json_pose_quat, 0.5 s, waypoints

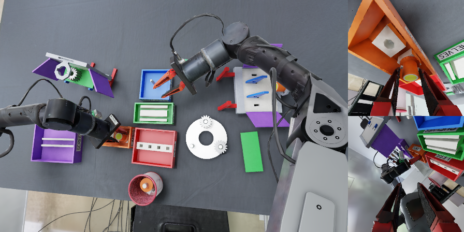R 438 -76 168, -44 87 -21, -59 -46 -66, 30. L 312 103 52, -18 -20 -96, 72 -69 1, 36. Camera 297 -210 676, 13 19 -97, 1 -98 -19
{"right": {"position": [0.438, -0.076, 0.168], "rotation": [0.501, -0.765, 0.141, 0.379], "gripper": 0.030}, "left": {"position": [0.312, 0.103, 0.052], "rotation": [0.056, 0.912, 0.388, -0.122], "gripper": 0.036}}

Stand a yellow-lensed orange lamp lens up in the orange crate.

{"right": {"position": [0.438, -0.077, 0.169], "rotation": [0.499, -0.766, 0.141, 0.380], "gripper": 0.031}, "left": {"position": [0.322, 0.124, 0.087], "rotation": [0.062, 0.932, 0.347, -0.085]}}
